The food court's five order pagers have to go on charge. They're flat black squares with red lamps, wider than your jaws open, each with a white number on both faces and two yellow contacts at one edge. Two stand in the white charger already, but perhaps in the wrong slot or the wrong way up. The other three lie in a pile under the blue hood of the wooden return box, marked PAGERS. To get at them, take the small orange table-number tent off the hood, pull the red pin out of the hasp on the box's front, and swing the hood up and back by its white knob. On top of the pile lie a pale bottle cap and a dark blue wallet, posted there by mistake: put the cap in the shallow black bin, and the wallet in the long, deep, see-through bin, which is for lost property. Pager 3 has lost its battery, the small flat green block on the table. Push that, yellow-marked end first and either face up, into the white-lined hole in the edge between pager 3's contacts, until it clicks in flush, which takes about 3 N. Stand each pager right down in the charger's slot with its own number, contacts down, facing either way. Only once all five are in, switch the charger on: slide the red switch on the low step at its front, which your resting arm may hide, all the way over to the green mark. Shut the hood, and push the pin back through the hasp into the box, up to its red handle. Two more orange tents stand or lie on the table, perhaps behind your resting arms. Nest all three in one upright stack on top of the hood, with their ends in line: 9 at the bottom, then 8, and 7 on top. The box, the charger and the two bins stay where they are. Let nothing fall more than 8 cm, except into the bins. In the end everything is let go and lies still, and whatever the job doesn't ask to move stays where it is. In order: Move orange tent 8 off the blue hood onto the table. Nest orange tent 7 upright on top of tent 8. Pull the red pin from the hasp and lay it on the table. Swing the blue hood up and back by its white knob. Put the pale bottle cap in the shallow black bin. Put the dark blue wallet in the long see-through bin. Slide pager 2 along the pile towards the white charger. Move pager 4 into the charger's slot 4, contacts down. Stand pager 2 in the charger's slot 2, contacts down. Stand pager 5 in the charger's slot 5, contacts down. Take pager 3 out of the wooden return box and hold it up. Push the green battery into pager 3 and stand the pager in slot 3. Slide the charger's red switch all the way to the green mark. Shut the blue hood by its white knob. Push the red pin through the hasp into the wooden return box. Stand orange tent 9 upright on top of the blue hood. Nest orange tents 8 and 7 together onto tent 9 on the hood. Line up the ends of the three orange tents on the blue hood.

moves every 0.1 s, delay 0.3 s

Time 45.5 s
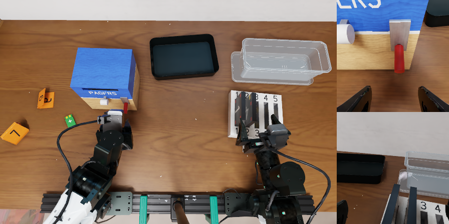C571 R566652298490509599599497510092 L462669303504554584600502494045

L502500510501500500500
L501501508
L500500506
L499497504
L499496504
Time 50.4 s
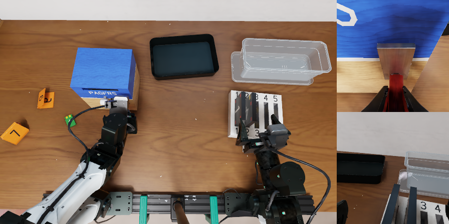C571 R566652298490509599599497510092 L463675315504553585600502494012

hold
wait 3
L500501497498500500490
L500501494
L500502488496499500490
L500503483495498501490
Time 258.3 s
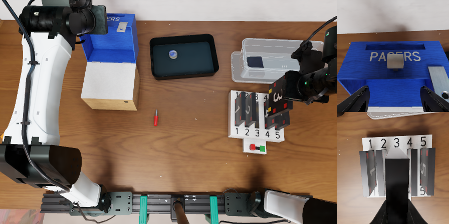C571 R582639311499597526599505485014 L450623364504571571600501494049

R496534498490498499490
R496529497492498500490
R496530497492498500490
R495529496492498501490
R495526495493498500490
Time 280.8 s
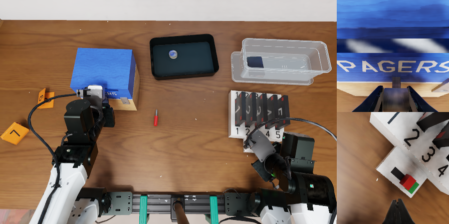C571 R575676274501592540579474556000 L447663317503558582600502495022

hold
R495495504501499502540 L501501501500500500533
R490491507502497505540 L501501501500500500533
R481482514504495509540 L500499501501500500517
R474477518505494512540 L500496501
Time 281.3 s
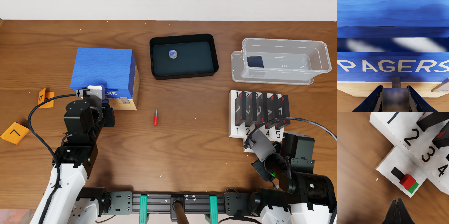C571 R574675274501591540578474557017 L447664317504558582600501494037

R472476519505494513540 L500497501
R470476521505495515523 L499493493
R468477522505495516508 L499488487
R468479521505495516500 L498485483
R466482521505494517500 L506488480500499501495
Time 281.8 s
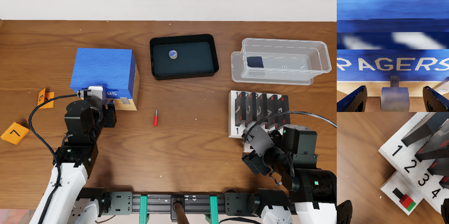C571 R566666281487588547575478562089 L448664317504558581600501494054

R465484522505493518500 L515492476499499501495
R468487518503494516500 L516494479500499501492
R469489516502494516500 L518502485500496500495
R469490517503494515500 L522514487498495500500
R469490519503493516500 L526521487496494501500
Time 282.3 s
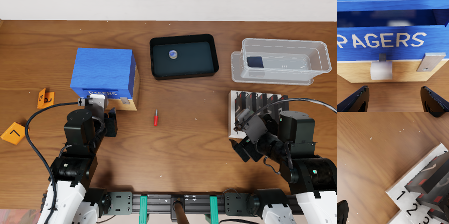C571 R554659291466578552572485568091 L453660308507559581600501490047

R477494511501495512500 L512515492497492501500
R477495510500495512500 L510515493498490501500
R474493513502494513500 L516516492498490501500
R471494516502493515500 L525519490498492501500
R479499508499495511500 L513512495500491500500
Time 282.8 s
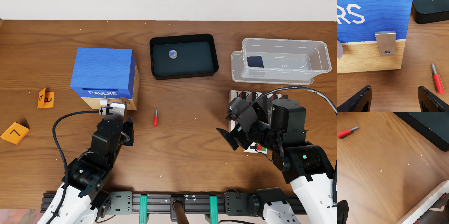C571 R544655299451568554567490573091 L464666303508561578599501489045

R478500506498495511500 L512510495501490500500
R475499510500494512500 L518511494501491499500
R471499514500493514500 L527515492500493500500
R480505506496495510500 L517507497502492499500
R477505507496494512500 L520500501503492497500
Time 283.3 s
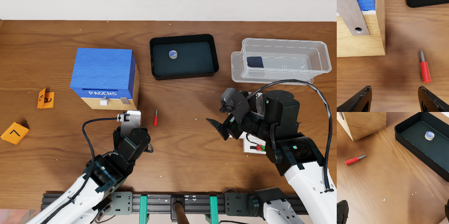C571 R534650307437554556562492578091 L476674298506566574599502490045

R473500512499493513500 L524497503504493496500
R473503511498492513500 L527499502504494497500
R476506508496493511500 L519497504504495497500
R480503507497494510500 L513493508505495496500
R483503505497495509500 L509491509505496497500
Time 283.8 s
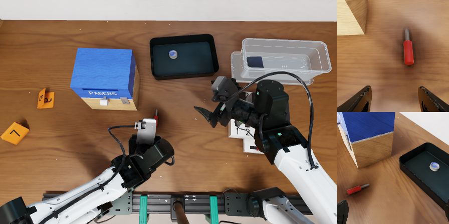C571 R524647314425540552555495583091 L484683293502571571600505492045

R488504503496496507500 L508491508505497498500
R493505500495498504500 L506492509504497499500
R496505499495499502500 L505492511504497499500
R497503499497500502500 L505493512504498499500
R498503500497500502500 L505493512504498499500
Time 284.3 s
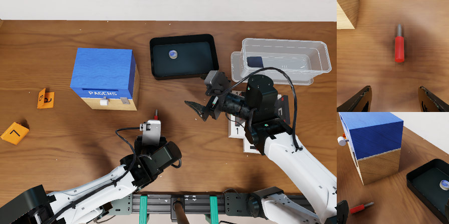C571 R518646318418532548550499586091 L486685293502571571600503495045

R499504500 L503494512504498500500
R499505500 L502496511503499500500
R499504500 L502496511503499501500
R500504499 L501498510
R500503499 L501498509
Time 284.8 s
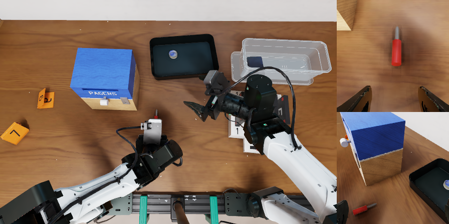C571 R518646317418531548550501586091 L488685296502569572600500496045

R500502499 L502497509
R500503499 L502496508
R500503499 L502495507
R500503499 L502495506
R500502499 L502494506
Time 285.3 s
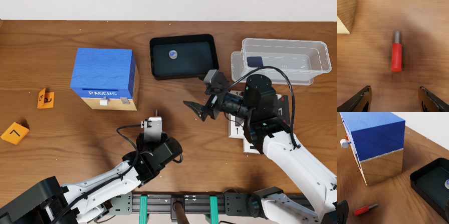C571 R518646318418531547550502586091 L487687297502569572600501496045

R500502499 L502494506
R501502499 L502494506
R501502499 L502494505
R500502499 L502495505
R500502499 L500497503
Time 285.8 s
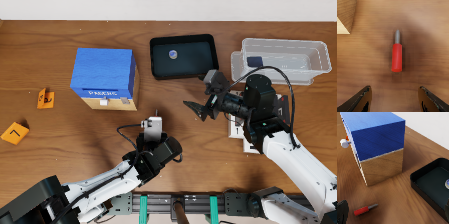C571 R517646318418531547550502586091 L488687297502569572600502496045

R501502499 L499498502
R501502499 L499498501
R501502499
hold
hold
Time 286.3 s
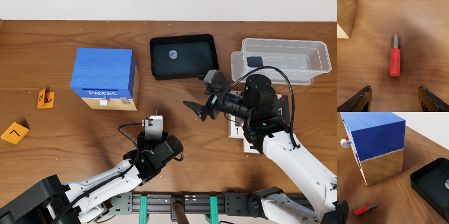C571 R517646317418531547550502586091 L488686298501568573600502496045

hold
L500503505500502499500
L500507510500504499500
L498516514499504501500
L496526511496505504500
L495527505495505505500
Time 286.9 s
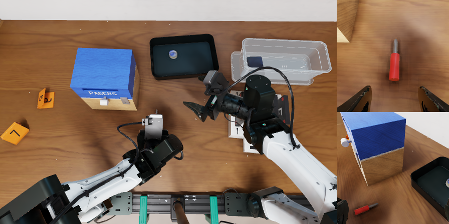C571 R517647317418532547550503586091 L489684303503565576600498497045

L497523503495505504500
L499519502496504502500
L500518503496503502500
L501515502497503501500
L502512502497503500500
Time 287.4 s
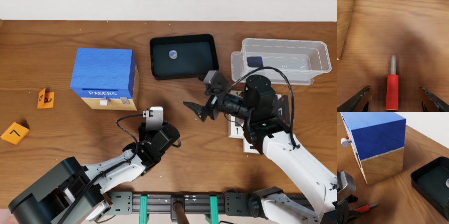C571 R517647317418532547550503586091 L489689309503565576600500496045

L504508503498503499500
L502508500497503500500
L501508497497503500500
L501507495497502500500
L500508494497502500500
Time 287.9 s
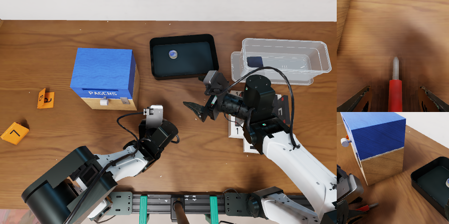C571 R517647317418532547550503586091 L488692311503566575600501495045

L500508494497502500500
L499508493497502500500
L499508493497502500491
L499508493497502500491
L499508493497502500482
L499508493497502500482
L498508493497501501482
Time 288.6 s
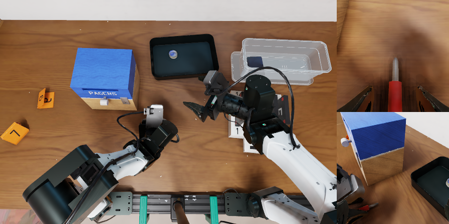C571 R517647317418532547550503586091 L488692311503566575600501494036

L498507494497501501485
L498505496498501501488
L498504496499501501490
L499504496499501501495
L499504497498500501495
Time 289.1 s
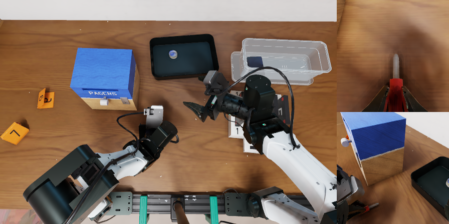C571 R517647317418532547550503586091 L489693310504566575600501493012

L499504497498500501495
L499503497
L499503498
L499503498
L499503498
L499503498
L499502499
L499502499
L499502499
L499502499
L499502499
L499502499
L499502499
L499502499
L499502499
L499502499
L499495499
L499488499
L491476496
L487465496502500498490
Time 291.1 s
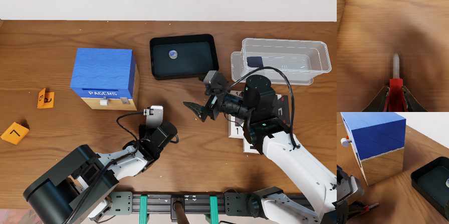C571 R517647317418532547550503586091 L488693310504567574600501493012

L481460497505500496490
L477456501509500494490
L473457501510500494490
L472460500509500496490
L474462500509501496490
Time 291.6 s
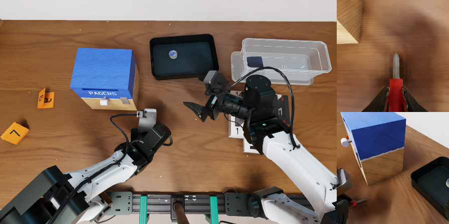C571 R517647317418532547550503586091 L477687302501573568600505494012

L477464502510502497490
L485469504509502497490
L489472507509502498490
L489474508508502498490
L489474509509501498490
